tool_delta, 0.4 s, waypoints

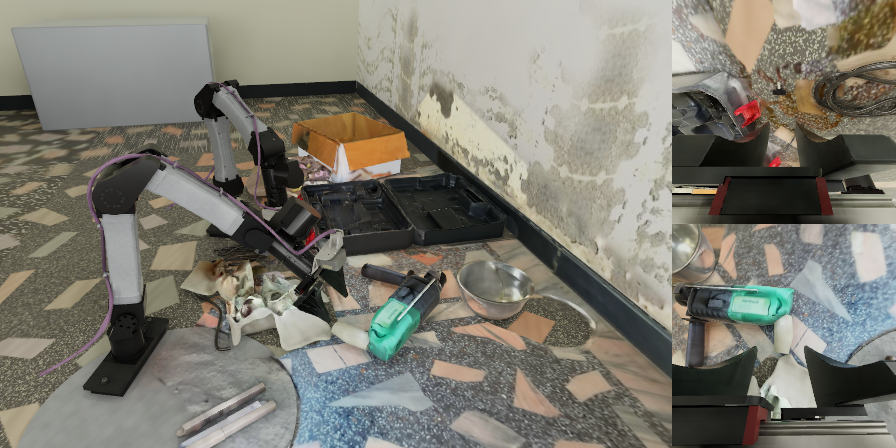R 2 618 768, 77 57 -29, -46 17 -87, 75. L -148 654 1160, 14 98 -15, -99 13 -8, 40. Camera 729, 0 48 88, 100 0 0

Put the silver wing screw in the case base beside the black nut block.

R500500500500500500501 L518486501502501494501
